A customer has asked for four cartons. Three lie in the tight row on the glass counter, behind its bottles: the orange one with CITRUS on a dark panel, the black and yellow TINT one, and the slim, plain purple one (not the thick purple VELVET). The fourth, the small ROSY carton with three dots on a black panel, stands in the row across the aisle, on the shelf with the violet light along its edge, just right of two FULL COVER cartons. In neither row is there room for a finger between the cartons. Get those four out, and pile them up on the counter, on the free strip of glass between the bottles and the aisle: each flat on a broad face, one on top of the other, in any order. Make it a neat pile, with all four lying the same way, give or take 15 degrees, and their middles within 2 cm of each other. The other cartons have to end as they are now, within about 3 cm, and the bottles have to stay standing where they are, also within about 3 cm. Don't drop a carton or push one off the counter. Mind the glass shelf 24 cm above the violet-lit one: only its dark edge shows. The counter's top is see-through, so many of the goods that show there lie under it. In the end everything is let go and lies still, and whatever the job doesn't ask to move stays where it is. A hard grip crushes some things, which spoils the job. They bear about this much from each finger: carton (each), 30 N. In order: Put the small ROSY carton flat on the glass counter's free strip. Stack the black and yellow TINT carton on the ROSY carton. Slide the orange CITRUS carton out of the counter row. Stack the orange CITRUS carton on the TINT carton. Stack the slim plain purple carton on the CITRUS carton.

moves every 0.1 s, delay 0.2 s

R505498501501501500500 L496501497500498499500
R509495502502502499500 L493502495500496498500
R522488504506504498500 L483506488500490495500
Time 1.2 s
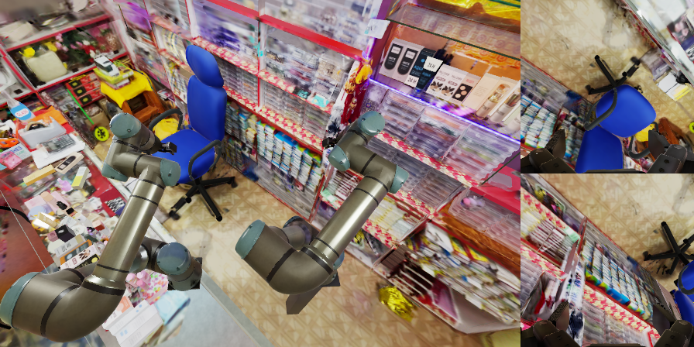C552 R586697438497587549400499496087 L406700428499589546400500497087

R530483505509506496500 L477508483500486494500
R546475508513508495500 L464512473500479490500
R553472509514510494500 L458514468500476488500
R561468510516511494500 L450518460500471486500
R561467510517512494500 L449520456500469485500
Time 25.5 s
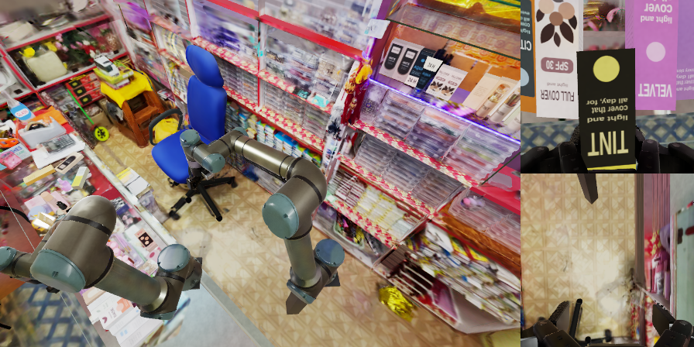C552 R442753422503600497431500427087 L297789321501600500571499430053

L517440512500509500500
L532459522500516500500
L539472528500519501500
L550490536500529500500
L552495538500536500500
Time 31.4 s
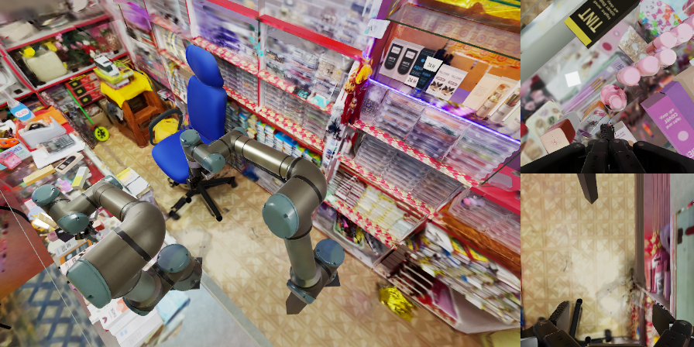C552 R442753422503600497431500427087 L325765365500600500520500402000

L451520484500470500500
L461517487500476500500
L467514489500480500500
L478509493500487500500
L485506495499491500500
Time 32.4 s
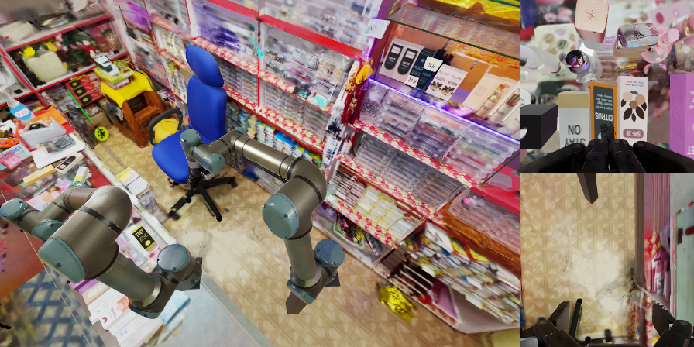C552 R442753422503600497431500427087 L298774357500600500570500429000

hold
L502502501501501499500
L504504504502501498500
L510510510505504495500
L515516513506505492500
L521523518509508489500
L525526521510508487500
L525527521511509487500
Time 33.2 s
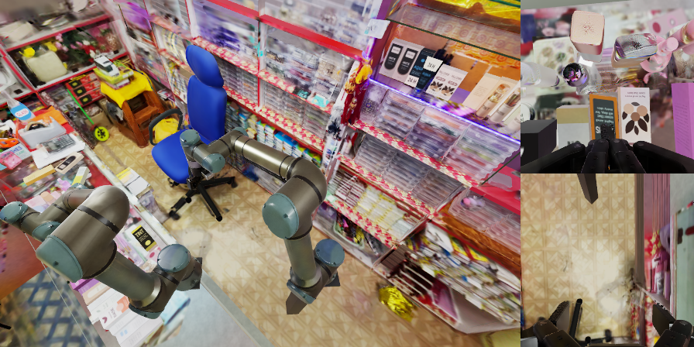C552 R442753422503600497431500427087 L302778360507600506566500425000

L523527519509508488500
L515527512506505492500
L509528507503503495500
L502522502
L501516501
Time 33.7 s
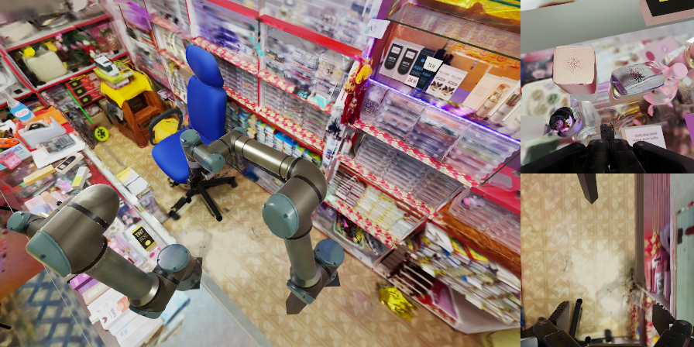C552 R442753422503600497431500427087 L311790368525595517558500418000

L496507496
L493504493
L484500485
L480500479
L475500475
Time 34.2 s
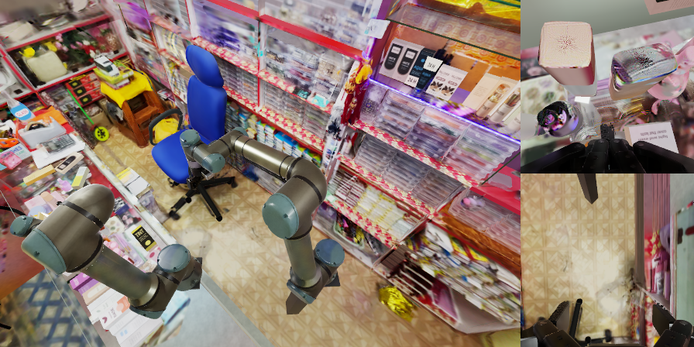C552 R442753422503600497431500427087 L309795367526595518557500418000

L476501475
L481501480
L487500485
L494495493
L498489498
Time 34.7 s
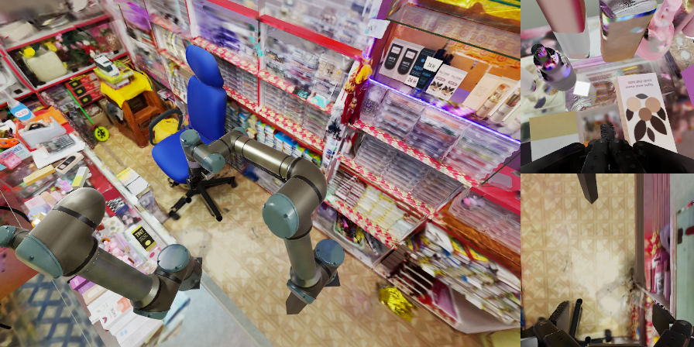C552 R442753422503600497431500427087 L299795357526595518557500418000

L500475500500499501500
L499464499
L490465491497497504540
L482473484494495506540
L469486472490492511540
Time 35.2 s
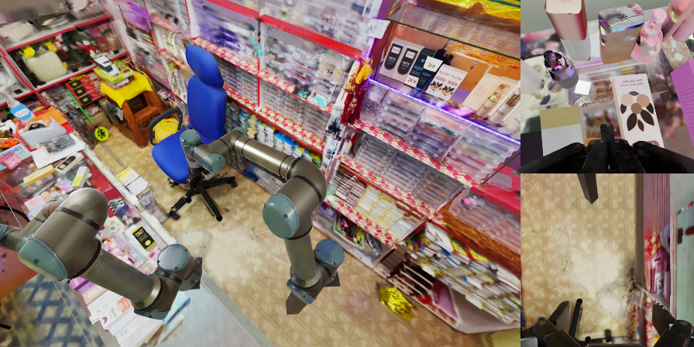C552 R442753422503600497431500427087 L298786356524595518558500418000

L462493465489491514540
L461499464489491514539
L466499469491491512525
L477500479494494508512
L483499486496496505500
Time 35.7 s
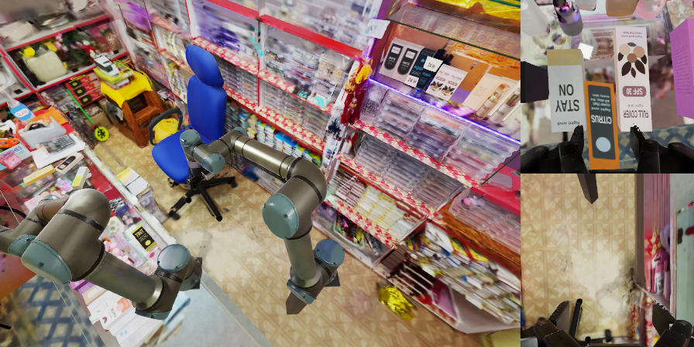C552 R442753422503600497431500427087 L284781343507600505567499426059

L492500494498499502500
L496500498
hold
hold
hold
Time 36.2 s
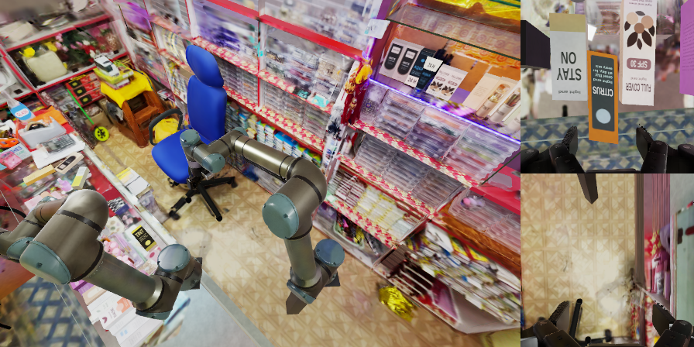C552 R442753422503600497431500427087 L279781338500600500570500429066

hold
L499504501
L499508501
L499520502
L499530502
L499537502
L499536501
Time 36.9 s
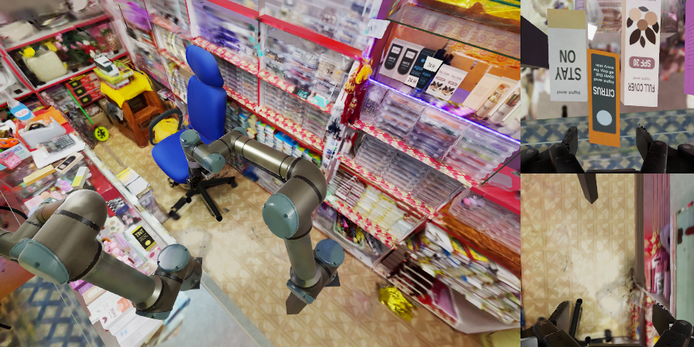C552 R442753422503600497431500427087 L278785338500600500570500429066

L500527500
L500519500
L501508500
L501504500
L500501500500499500477
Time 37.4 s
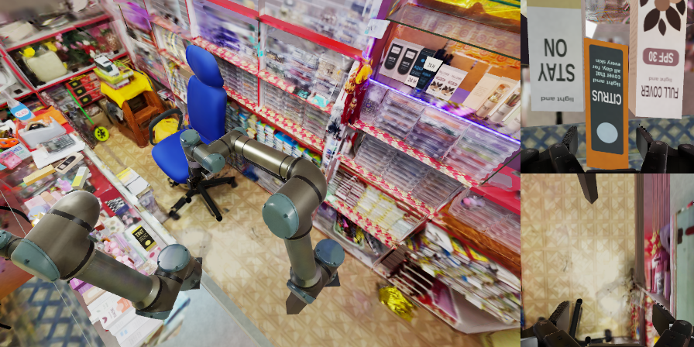C552 R442753422503600497431500427087 L278798338500600500570500429066

L500501501500499500477
L500501501500499500478
L500500500500500500494
hold
hold
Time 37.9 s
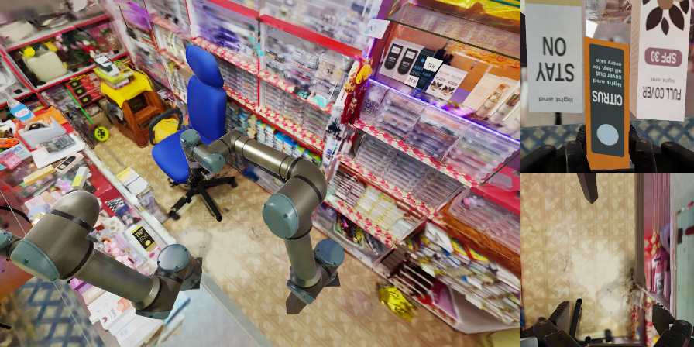C552 R442753422503600497431500427087 L278798338500600500571500430044

L500496500
L500491500
L500476500
L500465500
L501449501
L502442501
L509437503500504500500
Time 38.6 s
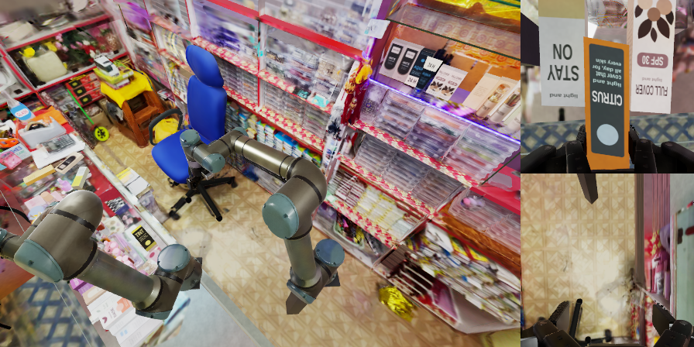C552 R442753422503600497431500427087 L278790338500600500571500430043

L516440506500506500500
L531453511500512500500
L540465514500514500500
L555484518500522500500
L562492520500527500500
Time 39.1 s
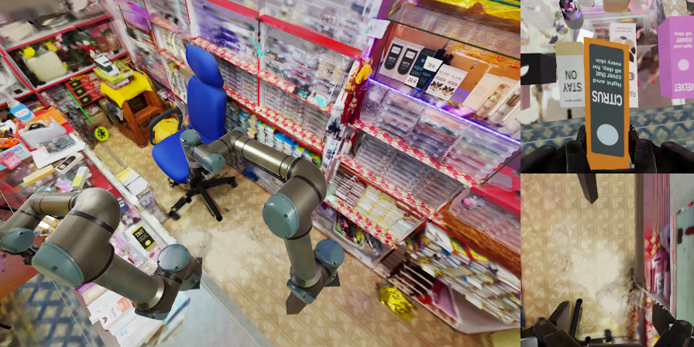C552 R442753422503600497431500427087 L285765341500600500564500423043

L566499521500535500500
L561498521500539500500
L560499520500542500500
L560499520500542500500
L561500519500542500500
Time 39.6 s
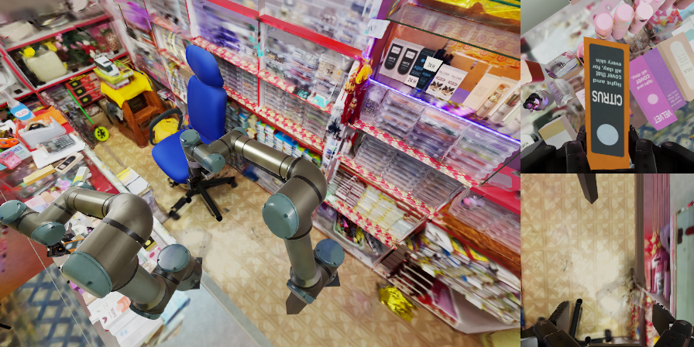C552 R442753422503600497431500427087 L312762350500600500520500402043

L560500520500542500500
L555500518500538500500
L551500516500535499500
L540500512500527499500
L534500511500523499500
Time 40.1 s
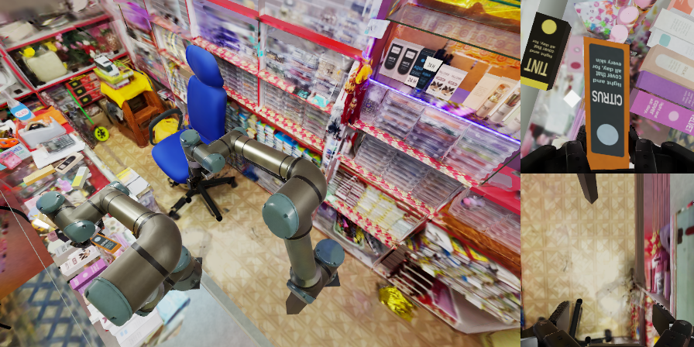C552 R442753422503600497431500427087 L338762359499600500458500409043

L522501507500515500500
L516501505500510500500
L507501501500504500500
L504500500
hold
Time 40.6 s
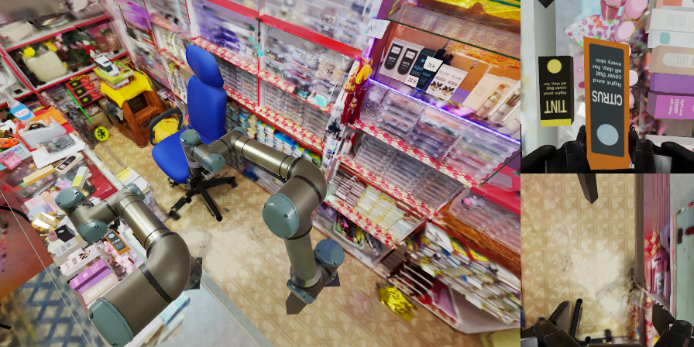C552 R442753422503600497431500427087 L350762363499600501434500425043

hold
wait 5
L503501503
L506502507
L515505516
L522506523
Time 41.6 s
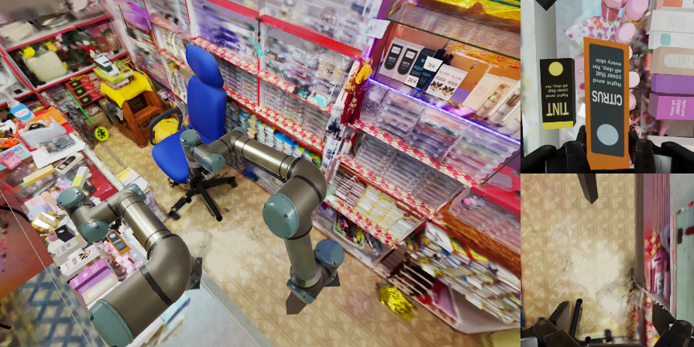C552 R442753422503600497431500427087 L351762363500600500433500425043

L529514531
L530519534
L523532527
L516538519
L506539508
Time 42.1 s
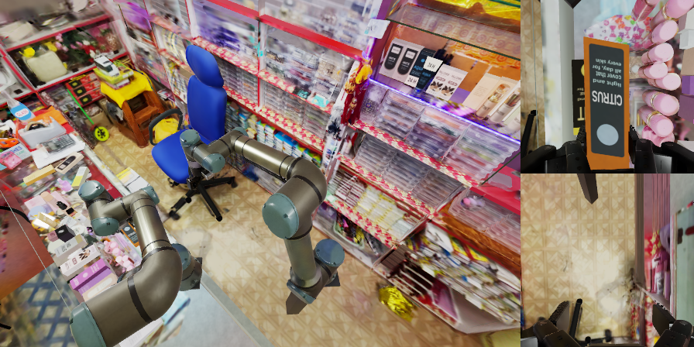C552 R442753422503600497431500427087 L362768374500600500433500426043

L502533505
L499522501
L499516500
L499507501
L499503501
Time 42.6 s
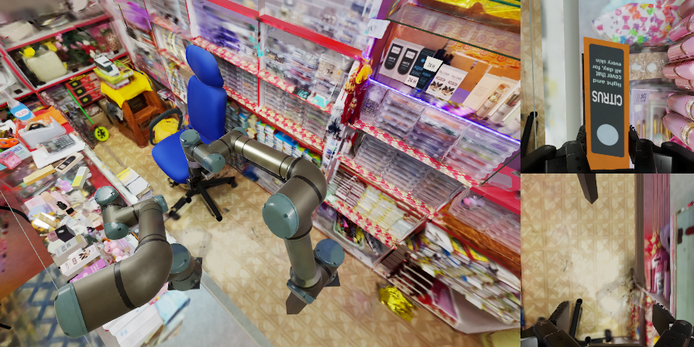C552 R442753422503600497431500427087 L365783378500600500433500426043

hold
hold
hold
L499500501500500500519
L499499501500500500519
L499494501500500500518
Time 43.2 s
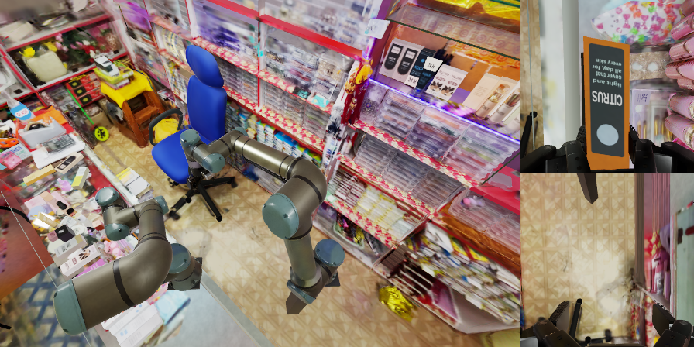C552 R442753422503600497431500427087 L365784378500600500433500426043

L499487501500500500506
L500473499
L500461499
L496454493500495500500
L493456488500490500500
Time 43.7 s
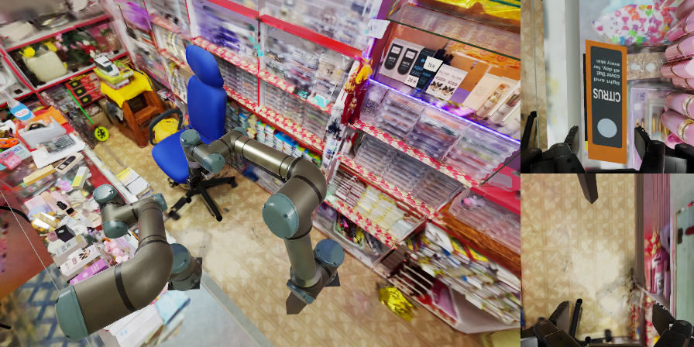C552 R442753422503600497431500427087 L364778378500600500433500426062

L486470475500479500460
L482482468500473500460
L475495456499464499460
L472497452499460500460
L469501448499456499471
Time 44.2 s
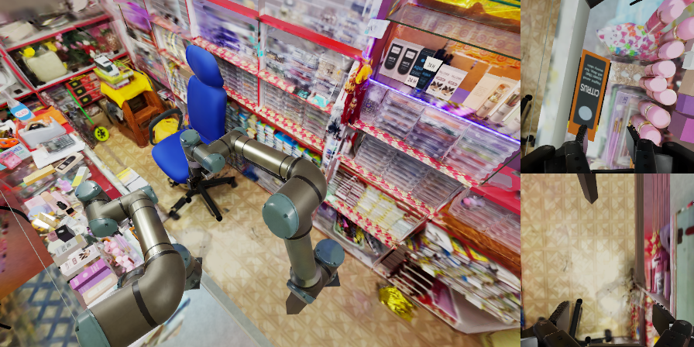C552 R442753422503600497431500427087 L359764369500600500455500411037

L469501448500456500478
L468505448501456500492
L469509448500457501500
L470516451500460500500
L471519454500463500500
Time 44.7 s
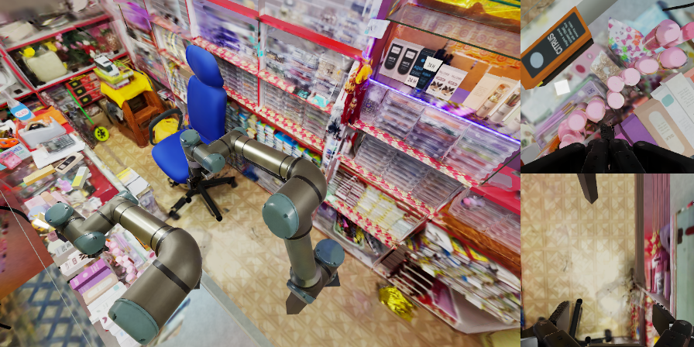C552 R442753422503600497431500427087 L346765346500600500521500402000

L476519462500470500500
L480516469500474500500
L487510480500484500500
L491507486500489500500
L496503495500496500500
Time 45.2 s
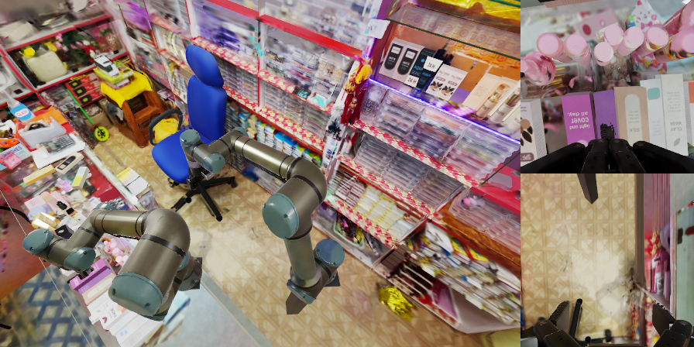C552 R442753422503600497431500427087 L335772327500600500566499424000

L497501498
hold
hold
hold
hold
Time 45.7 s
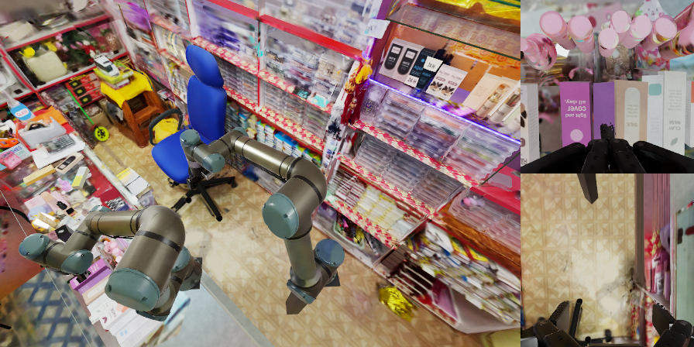C552 R442753422503600497431500427087 L333773325501600500570499429000

L503503503502499499500
L506506506503499498500
L514515514506499494500
L520522520508499492500
L526530527511498489500
L528532529513497488500
L522533522510498491500
L514533513506499494500
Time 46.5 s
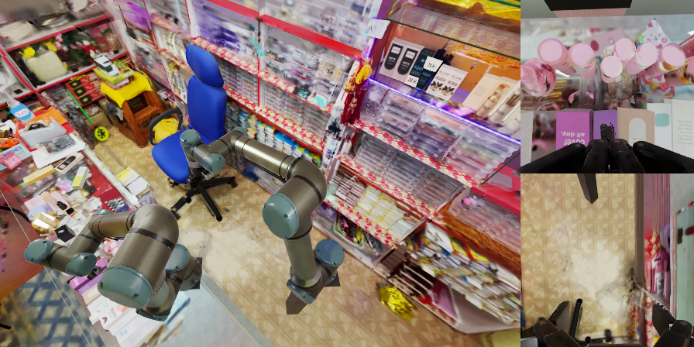C552 R442753422503600497431500427087 L341782333511599511572500431000

L506527504
L502521502
L497510497
L493505493
L485500485
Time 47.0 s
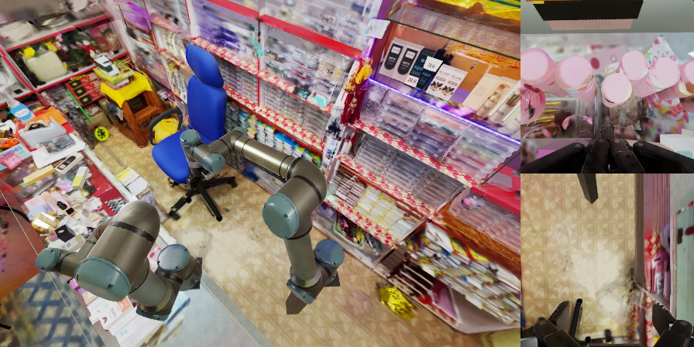C552 R442753422503600497431500427087 L345793337518597519573500432000

L480500479
L476500475
L476501475
L481501480
L486500485
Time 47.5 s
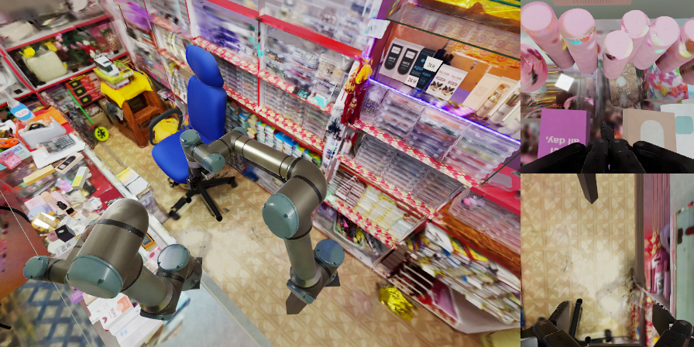C552 R442753422503600497431500427087 L337794330518597519573500432000

L495495493
L499490497
L501477500
L499466499499500501500
L491466492497500503540
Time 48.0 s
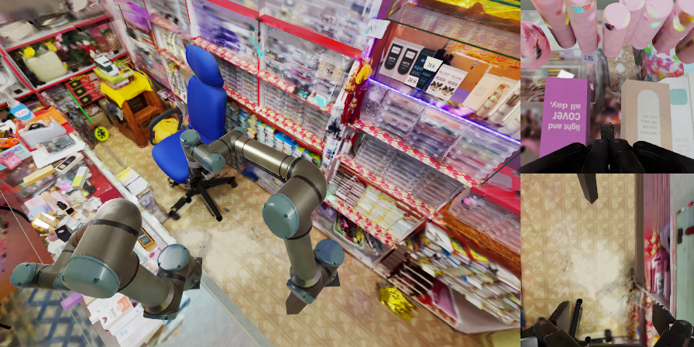C552 R442753422503600497431500427087 L333792325518597519573500432000

L485473484495501505540
L472486472492502508540
L465493463490502510540
L463500463490502510530
L467500467491502509517
